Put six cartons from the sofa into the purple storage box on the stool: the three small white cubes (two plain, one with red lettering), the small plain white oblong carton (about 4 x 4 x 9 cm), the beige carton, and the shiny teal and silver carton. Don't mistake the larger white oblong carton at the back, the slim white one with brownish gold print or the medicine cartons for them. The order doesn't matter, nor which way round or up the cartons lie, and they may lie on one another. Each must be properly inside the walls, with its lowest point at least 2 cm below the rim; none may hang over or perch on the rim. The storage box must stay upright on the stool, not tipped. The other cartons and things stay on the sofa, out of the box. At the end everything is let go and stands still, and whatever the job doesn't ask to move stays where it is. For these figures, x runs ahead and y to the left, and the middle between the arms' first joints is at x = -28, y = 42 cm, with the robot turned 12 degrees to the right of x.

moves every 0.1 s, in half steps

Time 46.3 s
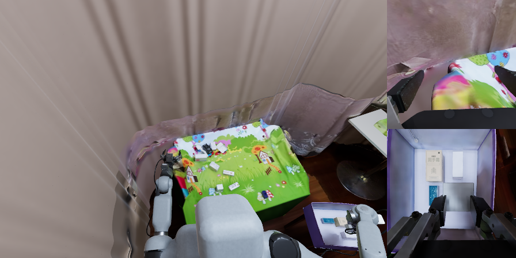C551 R720805303534594499496500400033e646708230 L457783433509528596600500491100e450780269

hold
hold
R502516499
R506530498
R515558494
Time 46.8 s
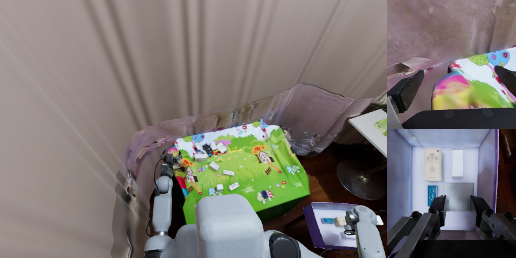C551 R721810303534594499496500400033e646709232 L457783433509528596600500491100e450780269

R521580494
R522602488
R521612486
R515602487e507540540
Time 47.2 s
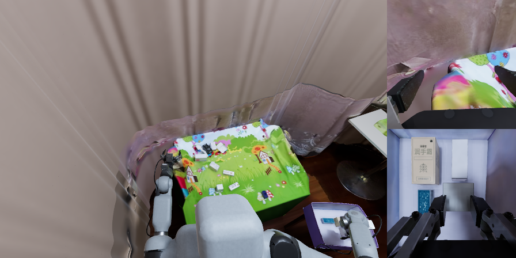C551 R724830302534594499496500400033e649712240 L457783433509528596600500491100e450780269

R508590490e501546533
R502572499
R502558499
R505538503
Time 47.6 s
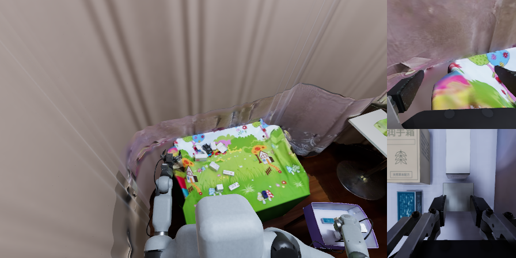C551 R725844301534594498496500400033e649720245 L457783433509528596600500491100e450780269

R503524503
R502510501
R502504499
hold
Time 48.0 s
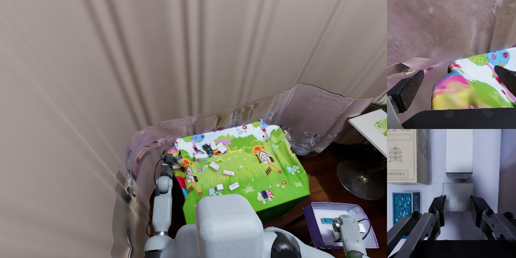C551 R725846301534594498496500400033e649722246 L457783433509528596600500491100e450780269

hold
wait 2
R501500502502500499521
R501500502502500499521
R500498500500500500518
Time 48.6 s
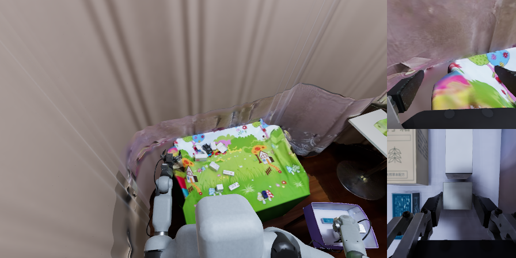C551 R725846301534594499496500400050e649722246 L457783433509528596600500491100e450780269

R501498502500500500506
hold
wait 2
R499482502
R499464502
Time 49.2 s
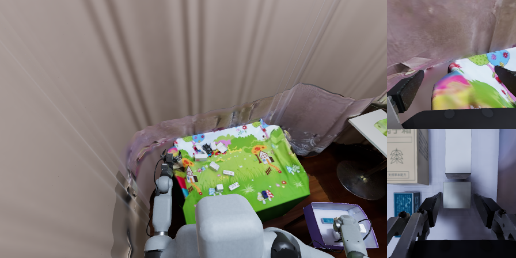C551 R725844301534594499496500400053e649720245 L457783433509528596600500491100e450780269

R501428502
R500400500
R497374505
R492364508
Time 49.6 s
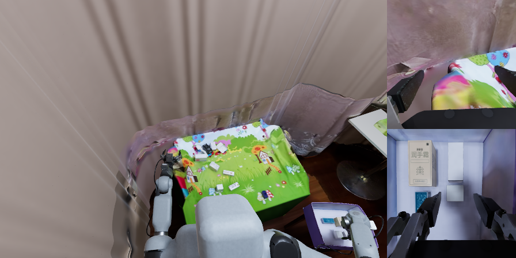C551 R725823301534594498495499400053e648711237 L457783433509528596600500491100e450780269

R464370518502496499518
R437380528504494499518e473494439
R400418542504484499513e470504444
R379448550502476499500
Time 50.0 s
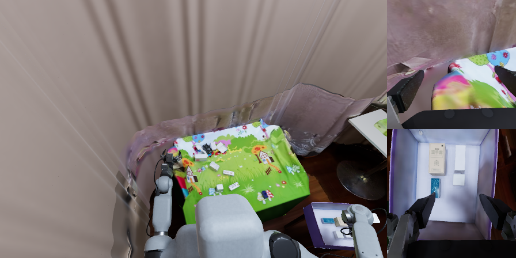C551 R710802306535594501502500400071e643709226 L457783433509528596600500491100e450780269

R363474552501466502500
R362486550502460499500
R361494545500458500500
R357496546501458502500
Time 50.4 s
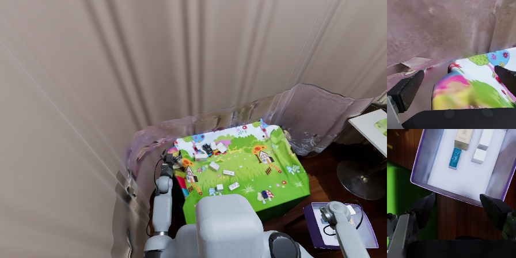C551 R684799316534594510529500404071e640707221 L457783433509528596600500491100e450780269

R359496545501458502500
R358496541499458502500
R356496544499458502500e507502509
R357496546500458500500e512506520
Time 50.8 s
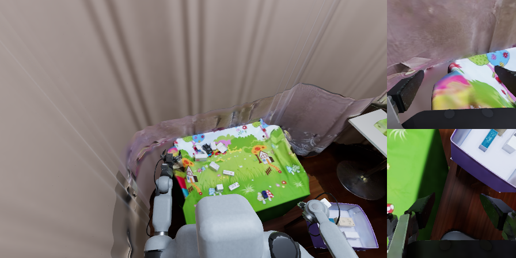C551 R657798325529594519555500417071e641706222 L457783433509528596600500491100e450780269

R357496546501458502500
R356494544501458502500
R362494542500460500500
R360496541500458500500
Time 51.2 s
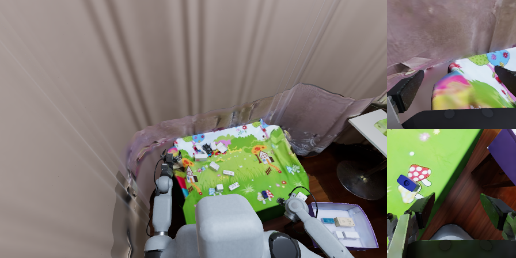C551 R629797335523594527577500436071e647704233 L457783433509528596600500491100e450780269

R360494543501458502500
R360494541499458502500
R362494542498458501500
R364494540498458501500
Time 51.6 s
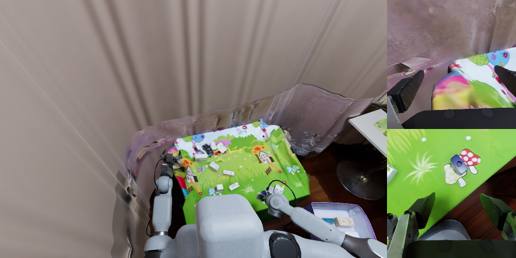C551 R600795344513594532592500461071e655699261 L457783433509528596600500491100e450780269

R366494539500458500500
R366494541500460500500
R368496539499460498500
R371496544499458498500
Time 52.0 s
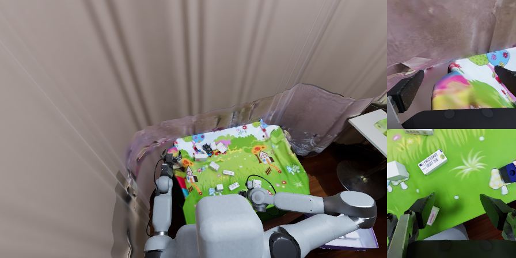C551 R572794352503594534599500490071e649687301 L457783433509528596600500491100e450780269

R369500544500462500500e409448668
R371500550502468499500e397458653
R386510546502478499500
R394520544500488500500
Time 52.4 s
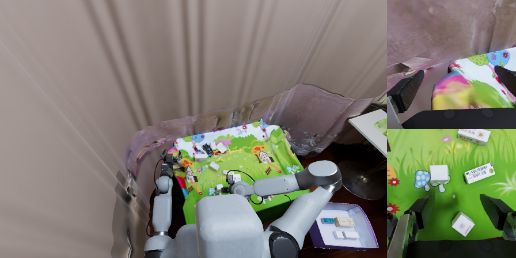C551 R546795361496594534599500510071e631681330 L457783433509528596600500491100e450780269

R427524528
R453520523502498499500
R482514511
R495504505
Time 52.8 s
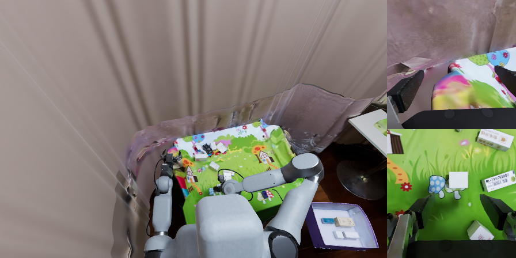C551 R538798364496594534599500512071e620683339 L457783433509528596600500491100e450780269

R503500503
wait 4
R503518510
R502534516501498502500
R504560522
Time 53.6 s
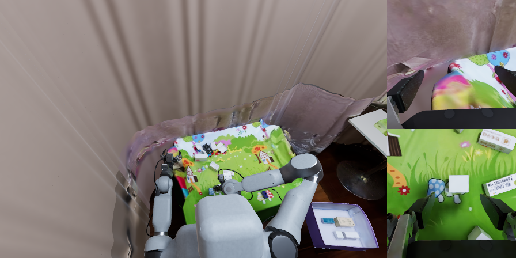C551 R538803367495594535599501513071e620686340 L457783433509528596600500491100e450780269

R505578526
R503574524
R501562520
R500542515
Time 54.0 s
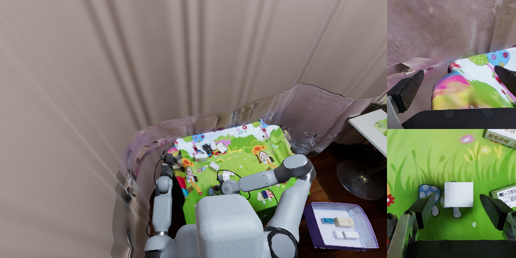C551 R538815371495594535599501513071e616692343 L457783433509528596600500491100e450780269

R502528508
R499512502500498500460
R498506501500498500460
R498502499500500500460
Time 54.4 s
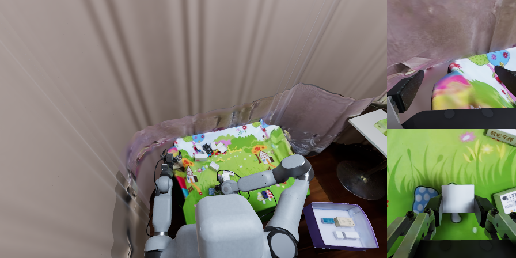C551 R538818372495594535599501513038e615693343 L457783433509528596600500491100e450780269

R499502498500500500460
R499502498500498500468
R499502498499498498468e493494504
R499502496498500501468e493494504
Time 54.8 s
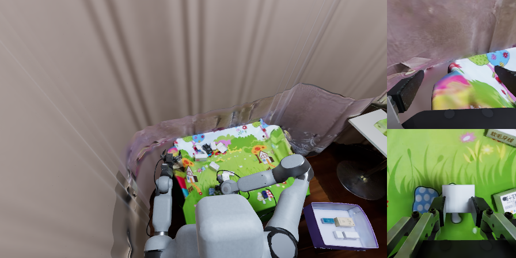C551 R538818372495594535599500513034e615693344 L457783433509528596600500491100e450780269

hold
hold
hold
hold
R499484498
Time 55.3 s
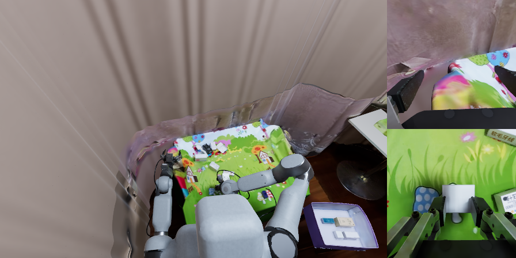C551 R538818372495594534599501513034e615692343 L457783433509528596600500491100e450780269

R499468498
R508430500
R513400501
R550402486504506501490
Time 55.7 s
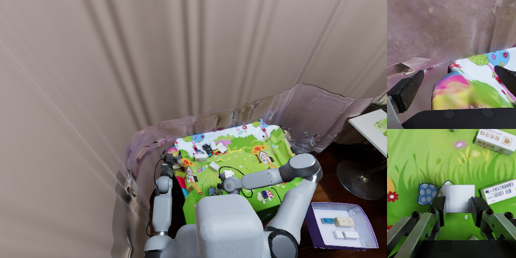C551 R542805370496594533599500512034e622685338 L457783433509528596600500491100e450780269

R585420470504512501490
R616458454500522500490
R620480452500530500490
R625494449500538500490
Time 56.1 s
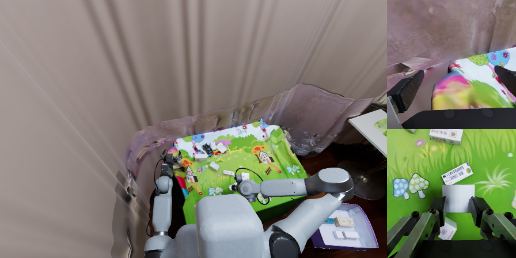C551 R566797362502594534600500494034e641682316 L457783433509528596600500491100e450780269

R623496449502542499490
R623498449502542499490
R621498450501542502490
R623498449501544502490
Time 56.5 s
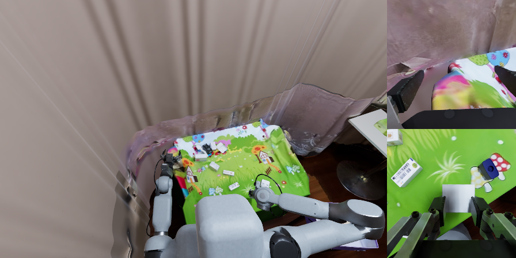C551 R592798351513594532593500464034e654691284 L457783433509528596600500491100e450780269

R624498453502544501490
R622498454502544501490
R625496457502544501490
R629496458502544499490e453560353
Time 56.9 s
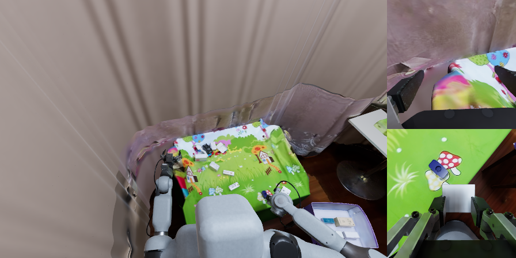C551 R617798340520594526579500438034e652707246 L457783433509528596600500491100e450780269

R635498456501546498490e451542381
R635498456501544498490
R637498456501544498490
R639498453501546498490
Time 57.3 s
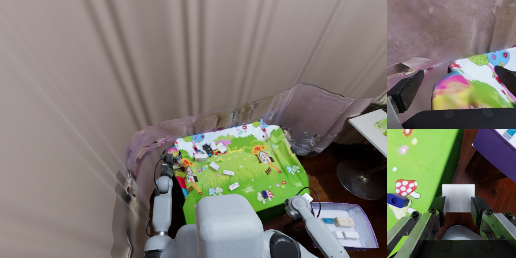C551 R643798330528594519556500417034e643713227 L457783433509528596600500491100e450780269

R638498452502546499490e476494459
R638496450502544499490e486486471
R641496449499544496490
R639500449499546498490
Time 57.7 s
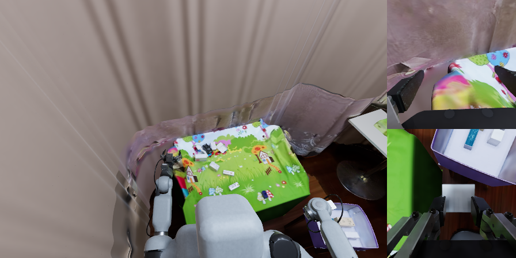C551 R669799319532594510529500404034e640712222 L457783433509528596600500491100e450780269

R638502450501546498490
R639508449501542498490e508490506
R636514450501538498490e514484515
R627518450499528498490
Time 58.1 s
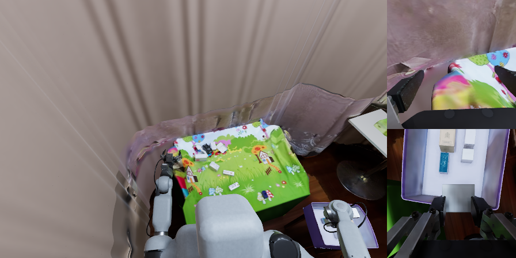C551 R695802309534594501502500400034e641712223 L457783433509528596600500491100e450780269

R612524455500518500490
R581518469499510498490
R554514479499506498490
R525506493
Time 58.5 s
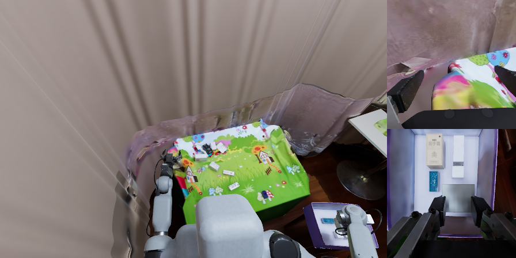C551 R709806303534594499496500400034e642712225 L457783433509528596600500491100e450780269

R512500497
R503498503
R503498503
R503496503
R503496503
R502498501
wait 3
R504512499
R505526496
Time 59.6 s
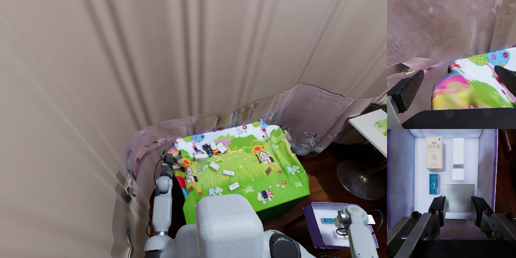C551 R710807304535594499496501400034e643712226 L457783433509528596600500491100e450780269

R506560492
R510584491
R511602487
R511610487
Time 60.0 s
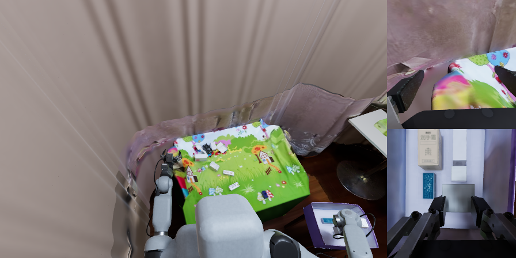C551 R713823303535594500496502400034e644715230 L457783433509528596600500491100e450780269

R505602486
R501590487e502540529
R500570494e498538523
R498558499
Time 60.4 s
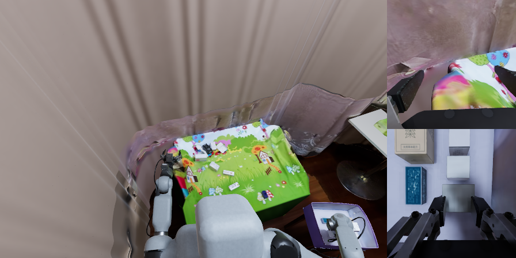C551 R713840302535594499496501400034e645721236 L457783433509528596600500491100e450780269

R499540496
R499528496
R500514500
R498506501
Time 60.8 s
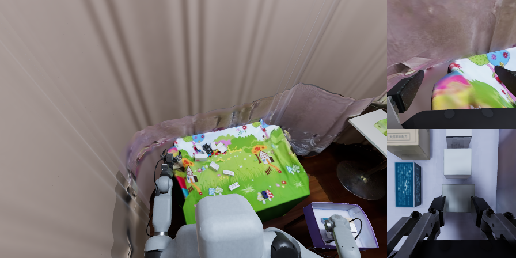C551 R713844302535594499496501400034e645724238 L457783433509528596600500491100e450780269

hold
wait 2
R500500500500500500522
R500498500500500500522
R500498500500500500518
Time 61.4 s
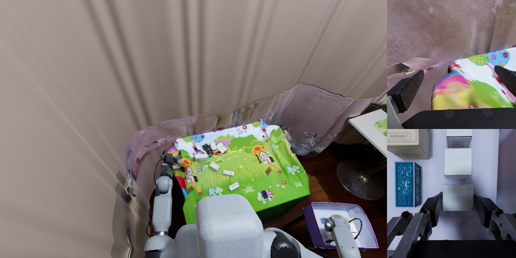C551 R713844302535594499496500400051e645724238 L457783433509528596600500491100e450780269

R500500500500500500506
hold
hold
R500482500
R500466500
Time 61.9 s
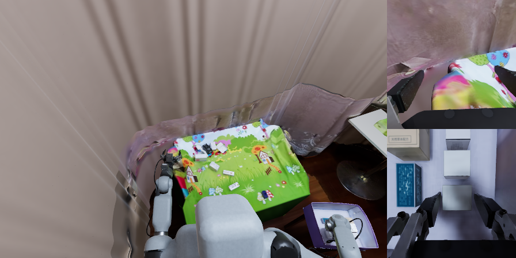C551 R713842301535594499496500400054e645722236 L457783433509528596600500491100e450780269

R499432502
R499404502
R495378505
R490368503
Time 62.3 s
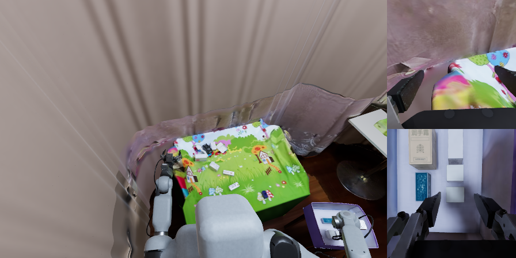C551 R713822301535594498495500400054e644716230 L457783433509528596600500491100e450780269

R462374513502496499519
R437382519502494501519e475490455
R400418528501486504513e474494457
R381444535503480503500
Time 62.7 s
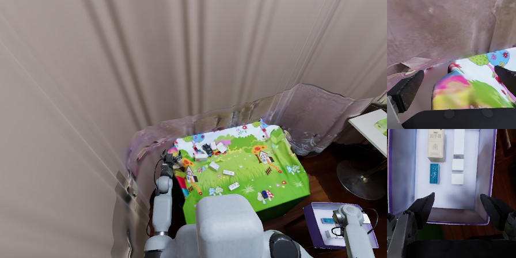C551 R698802305533594500501500400072e640712221 L457783433509528596600500491100e450780269

R362474534501474504500
R362484532501470504500
R359492531498468507500e499470488
R360492528498470507500e506464498
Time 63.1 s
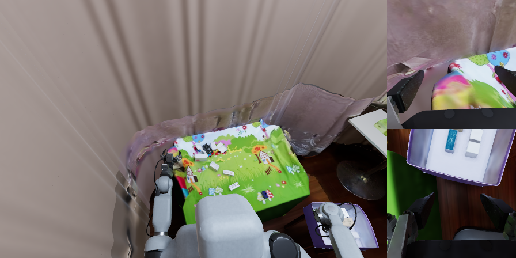C551 R672799311530595507520500402072e638709217 L457783433509528596600500491100e450780269

R360492528498470507500
R358494527498468507500
R359494529498468507500
R360492526497470505500e533472545
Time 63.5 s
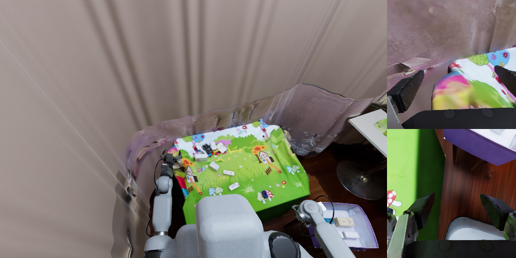C551 R644797318524596511540501408072e641706222 L457783433509528596600500491100e450780269

R360492526497470505500e542470563
R357492525495468505500
R359492524495468505500
R360492526496468507500
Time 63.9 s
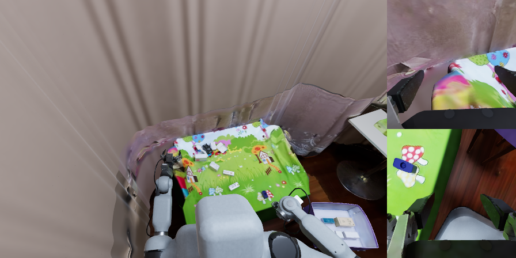C551 R616795324518597513559500419072e650701241 L457783433509528596600500491100e450780269

R361492524495468505500
R364492525495468505500e535466685
R363492523495468505500
R368492526497470503500
